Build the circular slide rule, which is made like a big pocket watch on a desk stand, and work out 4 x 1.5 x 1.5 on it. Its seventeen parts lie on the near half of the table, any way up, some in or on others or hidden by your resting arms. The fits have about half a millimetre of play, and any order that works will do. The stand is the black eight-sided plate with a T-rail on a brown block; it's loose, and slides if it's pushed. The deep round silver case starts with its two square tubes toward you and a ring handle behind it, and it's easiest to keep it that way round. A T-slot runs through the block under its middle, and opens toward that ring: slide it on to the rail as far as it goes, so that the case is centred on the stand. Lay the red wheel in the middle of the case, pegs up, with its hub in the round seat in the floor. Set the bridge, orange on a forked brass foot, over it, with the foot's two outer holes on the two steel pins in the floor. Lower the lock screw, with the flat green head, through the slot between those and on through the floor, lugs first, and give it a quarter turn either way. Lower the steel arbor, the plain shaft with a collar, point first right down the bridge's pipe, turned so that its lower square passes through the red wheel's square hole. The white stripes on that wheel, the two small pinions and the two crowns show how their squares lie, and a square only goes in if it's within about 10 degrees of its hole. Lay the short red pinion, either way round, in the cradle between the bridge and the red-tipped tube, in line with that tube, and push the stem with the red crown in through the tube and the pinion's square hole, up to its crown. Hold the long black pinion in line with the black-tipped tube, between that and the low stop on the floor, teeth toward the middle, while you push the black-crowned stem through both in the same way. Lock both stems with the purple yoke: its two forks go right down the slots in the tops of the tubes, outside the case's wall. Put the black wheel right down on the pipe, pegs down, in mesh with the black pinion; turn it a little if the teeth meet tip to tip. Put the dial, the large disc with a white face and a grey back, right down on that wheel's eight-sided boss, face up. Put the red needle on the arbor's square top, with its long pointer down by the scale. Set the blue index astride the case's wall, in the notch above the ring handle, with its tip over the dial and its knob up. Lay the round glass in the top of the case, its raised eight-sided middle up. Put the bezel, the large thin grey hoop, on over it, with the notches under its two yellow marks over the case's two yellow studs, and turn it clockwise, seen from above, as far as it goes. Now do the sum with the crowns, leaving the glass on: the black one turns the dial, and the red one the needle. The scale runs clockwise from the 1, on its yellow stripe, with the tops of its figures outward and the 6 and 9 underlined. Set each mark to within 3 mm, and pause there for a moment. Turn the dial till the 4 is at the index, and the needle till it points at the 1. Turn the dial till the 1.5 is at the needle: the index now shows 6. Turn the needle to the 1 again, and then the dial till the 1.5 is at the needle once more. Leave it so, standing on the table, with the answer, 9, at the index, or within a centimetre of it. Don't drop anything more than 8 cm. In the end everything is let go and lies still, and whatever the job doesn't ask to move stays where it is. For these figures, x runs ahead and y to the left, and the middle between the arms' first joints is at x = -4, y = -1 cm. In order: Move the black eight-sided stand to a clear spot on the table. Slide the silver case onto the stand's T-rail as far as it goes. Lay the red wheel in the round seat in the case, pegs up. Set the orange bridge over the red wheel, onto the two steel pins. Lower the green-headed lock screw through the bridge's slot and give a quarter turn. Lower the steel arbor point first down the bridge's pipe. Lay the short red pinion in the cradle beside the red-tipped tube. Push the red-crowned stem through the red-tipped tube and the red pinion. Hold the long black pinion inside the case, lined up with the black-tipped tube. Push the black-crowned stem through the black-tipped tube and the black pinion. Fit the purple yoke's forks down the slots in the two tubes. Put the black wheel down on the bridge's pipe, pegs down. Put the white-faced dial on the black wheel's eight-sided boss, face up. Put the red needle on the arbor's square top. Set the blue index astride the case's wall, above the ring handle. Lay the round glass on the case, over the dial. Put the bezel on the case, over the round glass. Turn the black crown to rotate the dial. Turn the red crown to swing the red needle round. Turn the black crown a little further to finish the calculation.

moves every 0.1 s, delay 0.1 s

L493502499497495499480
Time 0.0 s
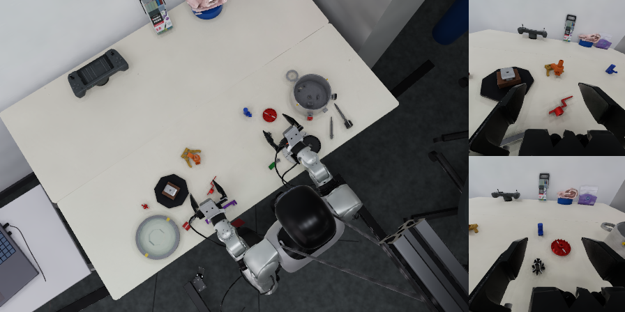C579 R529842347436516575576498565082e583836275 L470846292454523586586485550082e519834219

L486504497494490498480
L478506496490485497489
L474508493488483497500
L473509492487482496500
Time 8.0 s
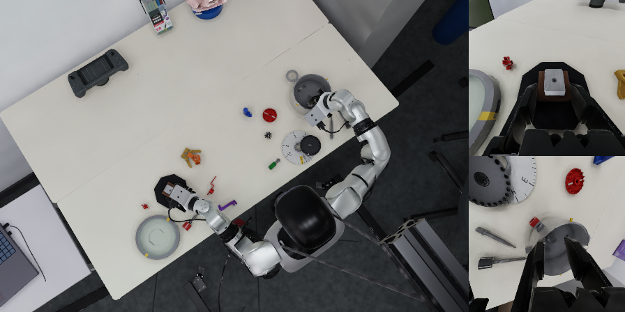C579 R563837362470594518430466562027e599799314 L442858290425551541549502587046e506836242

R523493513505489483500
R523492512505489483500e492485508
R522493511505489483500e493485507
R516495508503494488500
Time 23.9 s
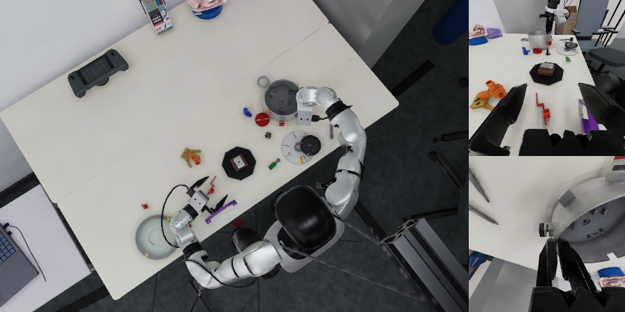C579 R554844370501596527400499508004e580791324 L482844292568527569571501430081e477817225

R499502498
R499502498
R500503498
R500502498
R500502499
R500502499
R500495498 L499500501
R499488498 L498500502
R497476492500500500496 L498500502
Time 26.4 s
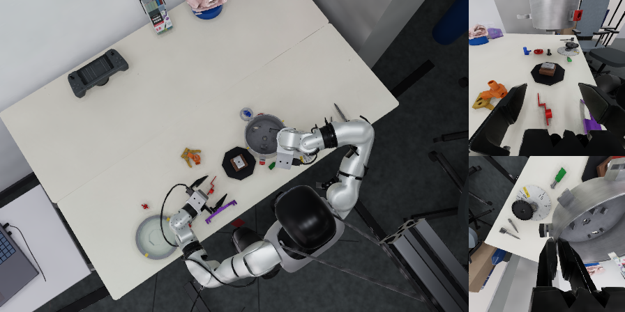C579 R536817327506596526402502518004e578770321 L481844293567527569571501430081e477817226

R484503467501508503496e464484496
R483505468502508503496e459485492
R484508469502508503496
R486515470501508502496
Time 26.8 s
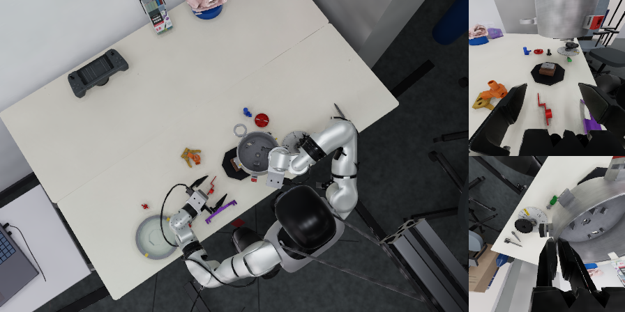C579 R531819313508596526402503522004e564767320 L481844293567527569571501430081e477817226

R484516473501507504496
R484518476501507505496
R488510486502506505496e475505489
R488509492502506505496e481505490
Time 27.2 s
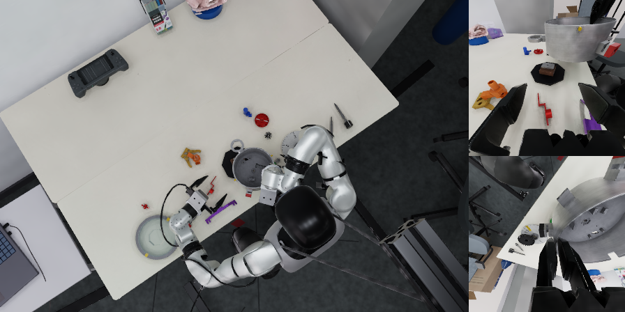C579 R527828301510596525403503525004e547772316 L481844293567527569571501430081e477817226

R490510494502506504496 Le497496500
R489513492501504503496 Le497496500
R490510495501504504496
R490507497501504504496
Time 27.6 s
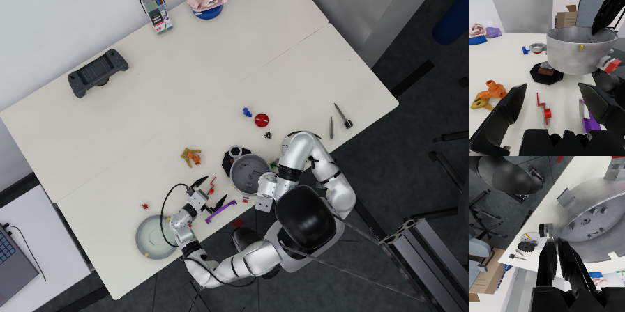C579 R525832298510596526404502528004e541775313 L482844293568527568571501429081e476816226

R493506500501503503496
R495505503501503503496
R494505506501502503496
R495505506502502502496
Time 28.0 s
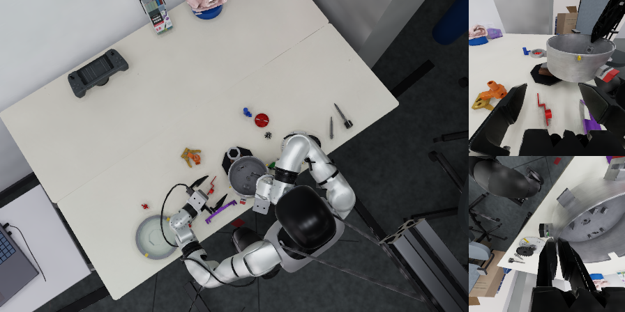C579 R524835298510596525404502530004e539777312 L482844293568526569571501430081e476816226

R494506505501502502496
R494504505501502503496
R494501505502501503496e501495499
R494498505502501504496e500492498
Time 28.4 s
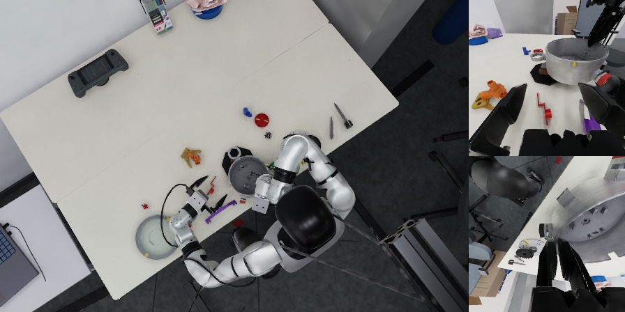C579 R523838298509596525405502530004e539778312 L482844293568527569571501430081e476816226

R497497503
R497497503
R495496504502501502496
R495496503
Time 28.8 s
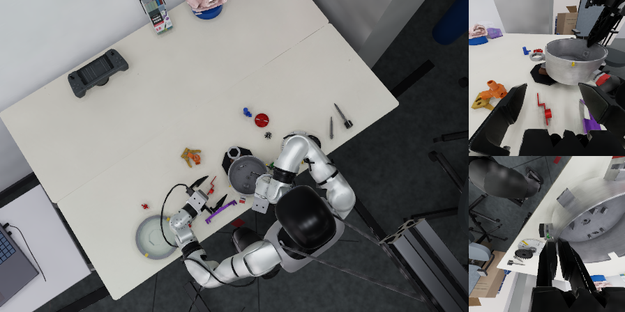C579 R523838298510596526405501530004e539777312 L482844293568527569571501430081e476816226

R496498502
hold
hold
hold
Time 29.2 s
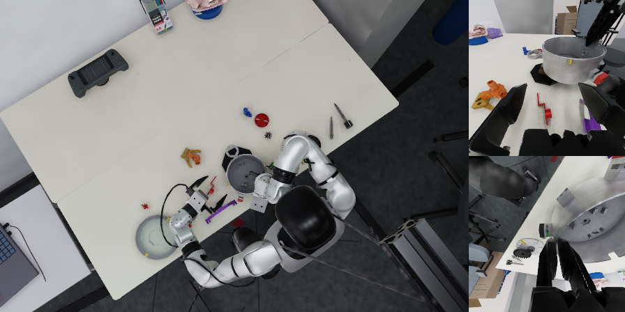C579 R522837299508596526405499531004e539776312 L482844293568527569571501430081e476816226

hold
R502502501499501500496
R503503502499502501496
R501503505
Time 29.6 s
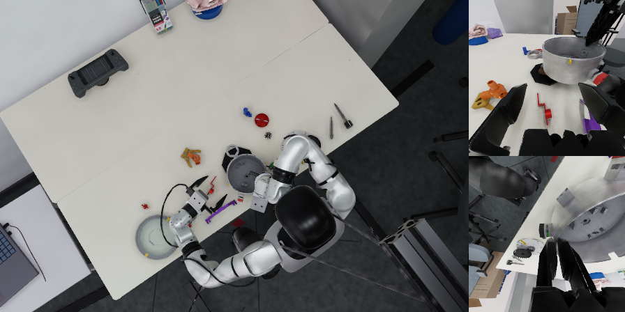C579 R522838299508596526405499532004e539776312 L482844293568527569571501430081e476816226

R499502507
R496501509
R495500509e504487499
R496500507e502487497
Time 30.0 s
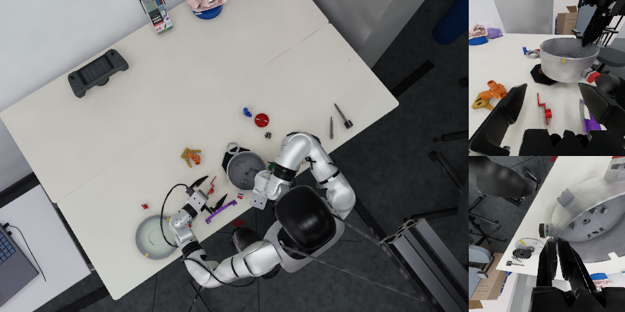C579 R522838302507596526405498532004e541775313 L482844293568527569571501430081e476816226

R498502504
R499503504
R498502505
R497501507
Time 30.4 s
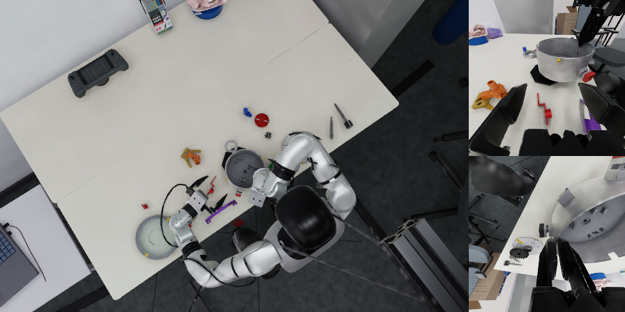C579 R521838303508596525405499532004e541773313 L482844293568527569571501430081e476816226

R496501508
R496501509
R497501508
R497501508
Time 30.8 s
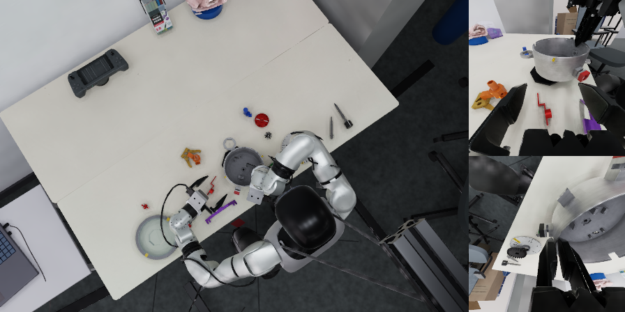C579 R519838305508596525405499532004e542772313 L482844293568527569571501430081e476816226

R497501509
R498501507
R499501505
R500501503
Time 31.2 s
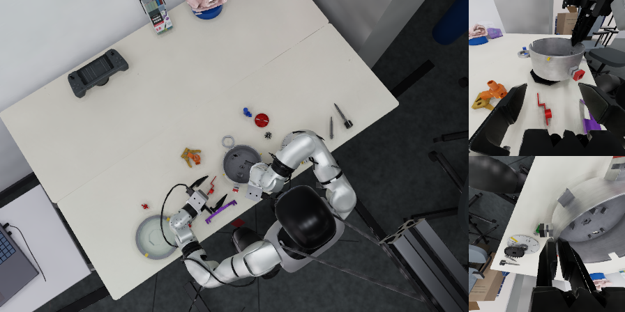C579 R518838307508596525405499532004e543771313 L482844293568527569571501430081e476816226

R501501503
R500501503
R501501502
hold
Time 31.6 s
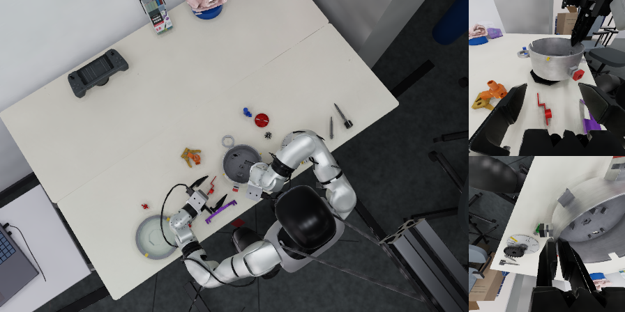C579 R518838307507596525405499532004e543771313 L482844293568527569571501430081e476816226

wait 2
R501501501500501500514
R501501501500501500512
R501501499499500499509
R501500496
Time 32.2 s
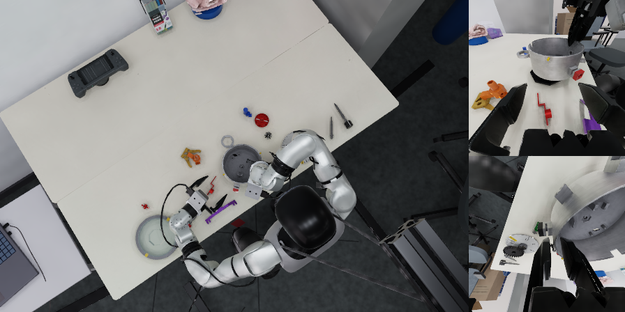C579 R518838309507596527406498534015e543771313 L482844293568527569571501430081e476816226

R500500497
R500500497
hold
hold
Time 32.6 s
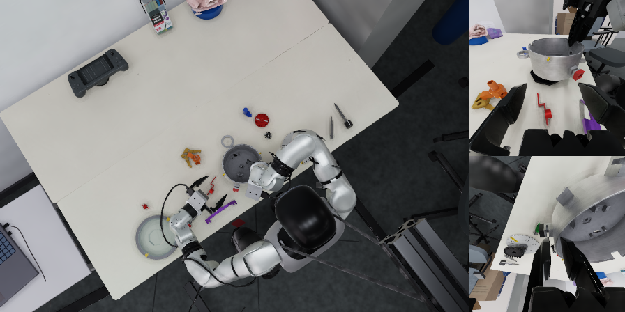C579 R519839308508596526406499533015e543771313 L482844293568527569571501430081e476816226

R499492498
R499484495
R498480490497499502500
R498480485493499503500
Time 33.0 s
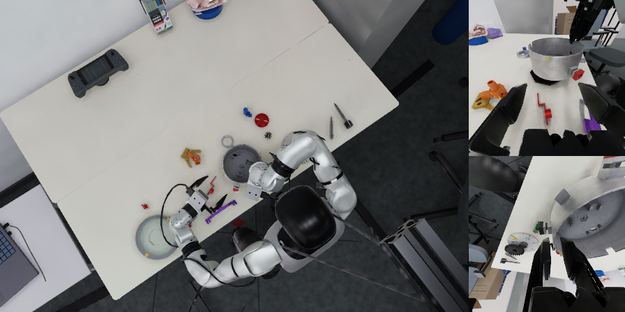C579 R518834307507596526405498533015e544769313 L482844293568527569571501430081e476816226

R497488479486498505484
R496495475482497506484
R496501472479497508495
R495502471479497510500
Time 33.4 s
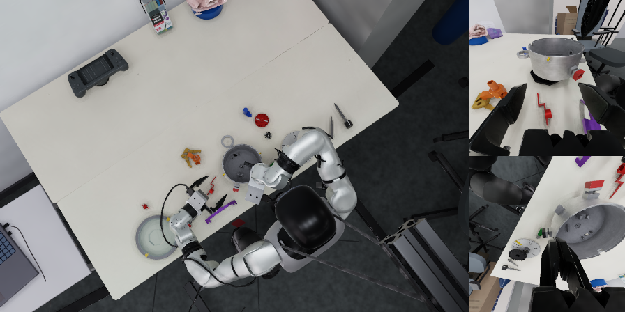C579 R517832300500600507405498532000e548769316 L482844293568527569571501430081e476816226

R494502472479499511500
R494501472480500512500
R493499473480502513500
R493497474481503513500
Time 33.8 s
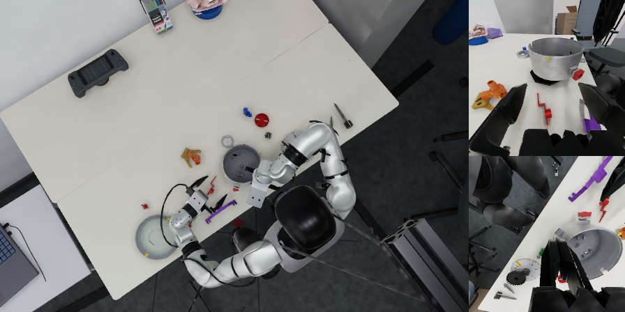C579 R516833292489598486406494534000e553774320 L482844293568527569571501430081e476816226

R492495476481504513500
R492493478482505513500
R492492481482508514500
R492491482483509514500
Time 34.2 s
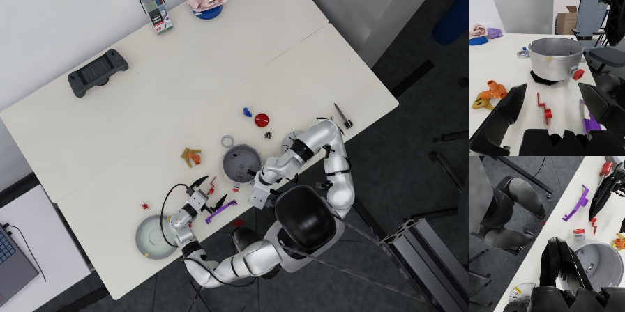C579 R513832285471589464411489545000e560782324 L482844293568527569571501430081e476816226

R493490485484510513500
R493490487484510513500
R494490491485512513500e521523502
R494490493486513513500e521523500
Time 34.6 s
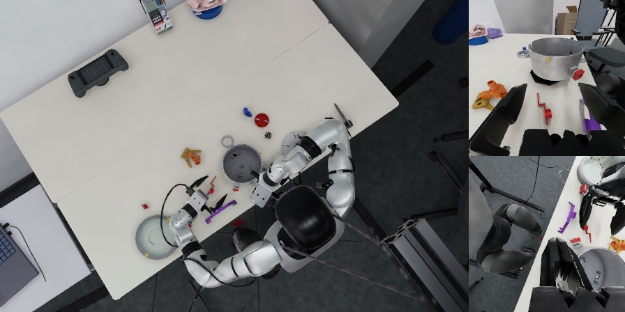C579 R511830281453575454421487560000e567789325 L482844293568527569571501430081e476816226

R494490497487514512500
R495491501488515511500
R497492503488517511500
R499493504489517510500
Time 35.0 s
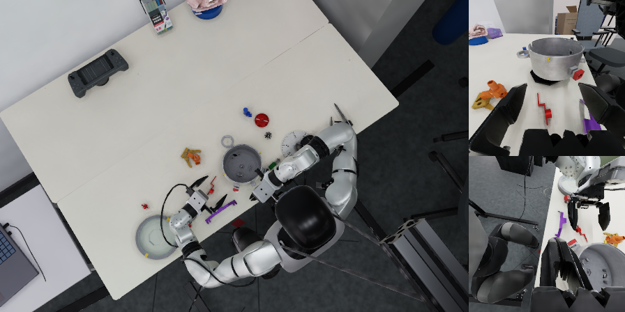C579 R510829282437563455434488574000e575795325 L482844293568527569571501430081e476816226

R500495506490517510500
R501497509490518509500
R504501512491519508500
R505503513492519508500
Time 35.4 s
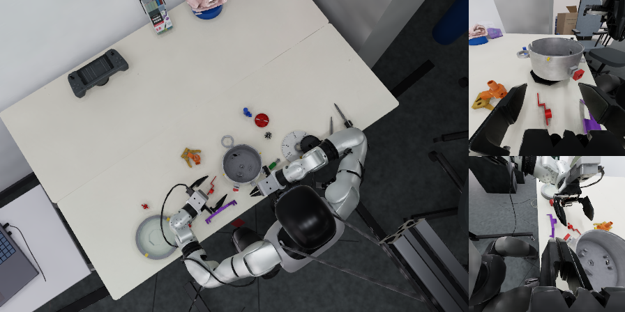C579 R510830287421551467458494591000e585801321 L482844293568527569571501430081e476816226

R506507513494519507500
R506509512495517506500
R506508508496512504500
R503508504498506503500
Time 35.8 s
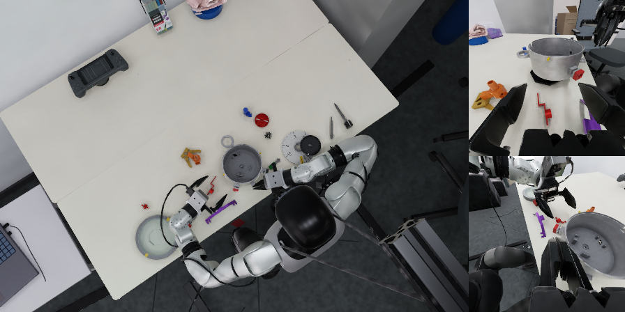C579 R512834292412544482479498598000e592804317 L482844293568527569571501430081e476816226

R501510502499503501500
R501511500
R501509498
R502508498498500501500
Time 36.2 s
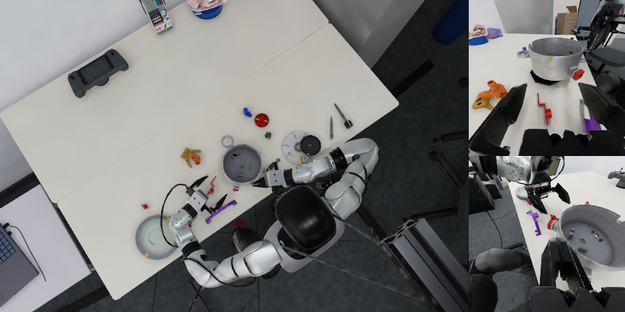C579 R512838294411544486483497598000e594806316 L482844293568527569571501430081e476816226

R501508497
R501508497
R501507496498500500500
R502504495
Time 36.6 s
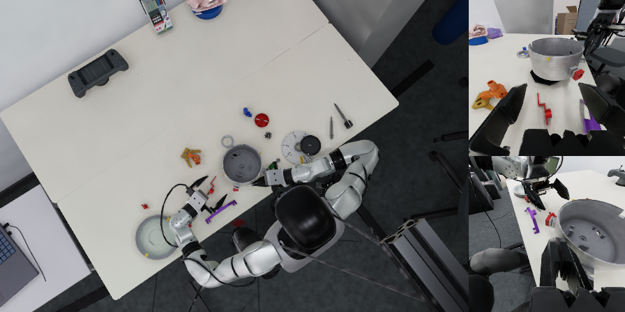C579 R512841295411543486484498599000e594807315 L482844293568527569571501430081e476816226

R502501494
R502500494
R502499494
R501499494
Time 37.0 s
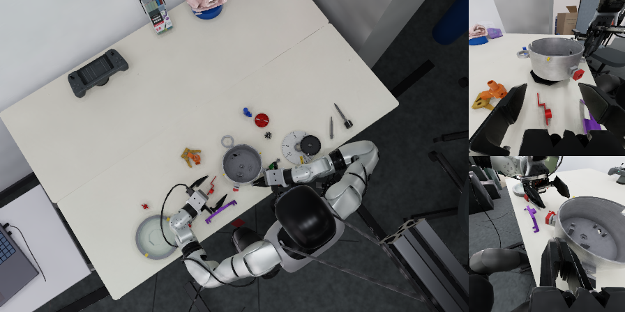C579 R512841295411544486484499599000e594808315 L482844293568527569571501430082e476816226

R501499495
R501499497
R501499498
hold
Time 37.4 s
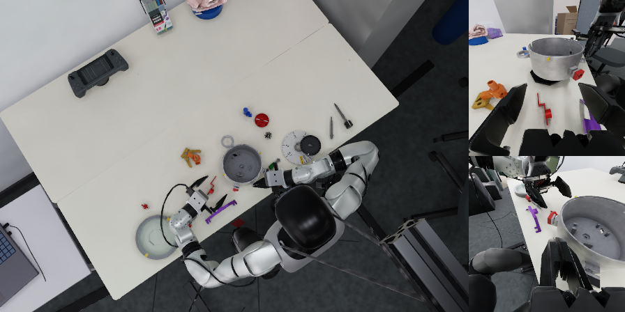C579 R513841294411543485484500599000e594808315 L482844293568527569571501430082e476816226

hold
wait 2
R498501503
R497500505
R496500506
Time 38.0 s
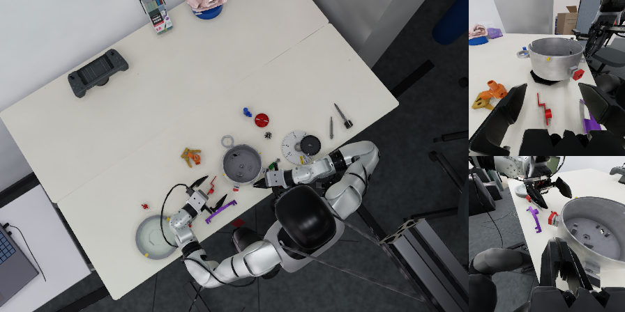C579 R513841294411544485483500599000e594808315 L482844293568527569571501430082e476816226

R495499508
R494500509
R494500509
R494499509
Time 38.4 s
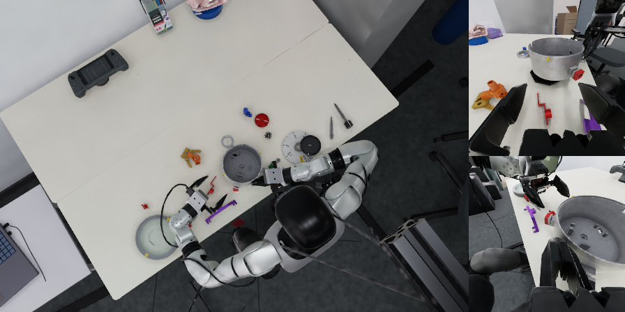C579 R512841295412544484482501598000e593808315 L482844293568527569571501430082e476816226

R494499511
R494499513
R493499513
R493499513
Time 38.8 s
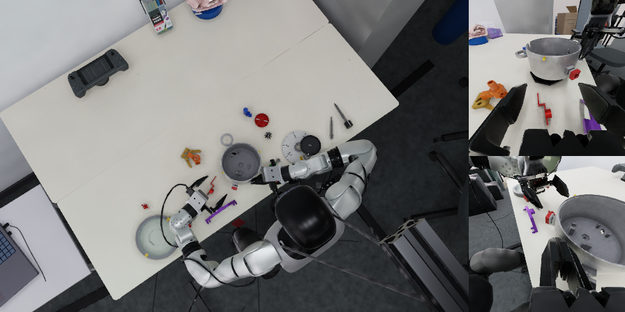C579 R511842297412544483482501598000e593808315 L482844293568527569571501430082e476816226

R493498513
R495498510
R496498508
R497498506
